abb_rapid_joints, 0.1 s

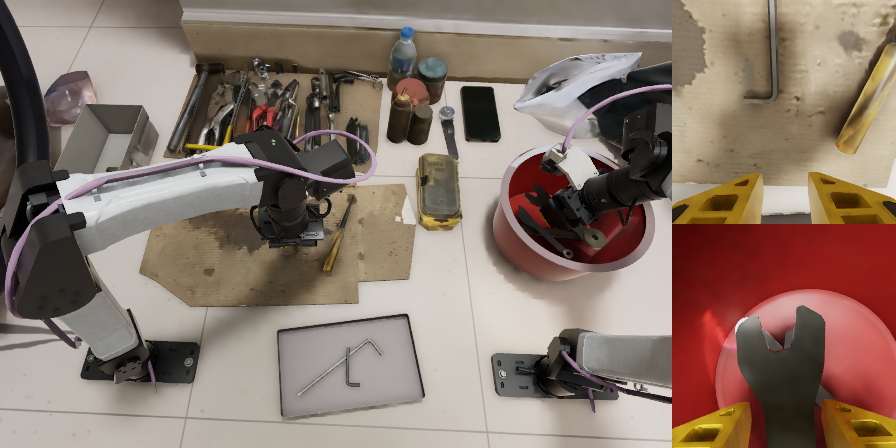R joints -12 78 56 -55 -17 -49, 274 -372 112, 28 23 -93, 62 -78 -1, 36. L joints -56 104 83 -69 -4 -61, 199 90 105, 7 3 -100, 9 -100 -2, 22. Camera -83 -6 722, 46 4 -89, 4 -100 -2
T_ROB_R: MoveAbsJ [-12.5,78.4,56.5,-54.6,-16.5,-48.6], vmax, fine, tool0;
T_ROB_R: g_MoveTo 36.5;
T_ROB_L: MoveAbsJ [-55.5,103.6,83.5,-69.1,-4.0,-60.8], vmax, fine, tool0;
T_ROB_L: g_MoveTo 22.4;

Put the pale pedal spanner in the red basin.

T_ROB_R: MoveAbsJ [-13.9,79.8,50.0,-45.4,-20.1,-51.7], vmax, fine, tool0;
T_ROB_R: g_MoveTo 0.0;
T_ROB_L: MoveAbsJ [-49.7,106.3,85.2,-67.8,-1.2,-53.0], vmax, fine, tool0;
T_ROB_L: g_MoveTo 23.4;
